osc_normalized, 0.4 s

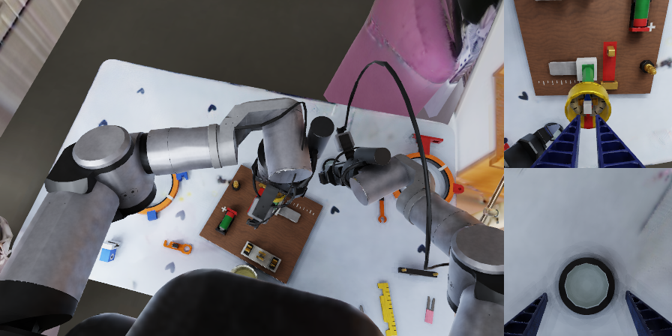R 534 -171 28, 44 24 -87, 48 -88 0, 80. L 388 -16 184, 1 0 -100, 27 96 0, 18. Camera 140 -12 915, 36 8 -93, 23 -97 0

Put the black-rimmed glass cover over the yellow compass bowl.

[0.014, 0.008, -0.040, 0.000, 0.000, 0.000, -0.54, 0.000, -0.003, 0.068, 0.000, 0.000, 0.000, 0.66]
